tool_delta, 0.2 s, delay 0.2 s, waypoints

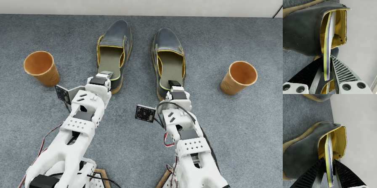R 83 429 233, -13 39 91, 7 -91 41, 6. L -61 432 258, 20 42 89, 0 -90 43, 6. Camera 549, 4 91 42, 100 -4 0

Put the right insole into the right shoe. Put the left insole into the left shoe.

R496494513501499500496 L501498514500500500497
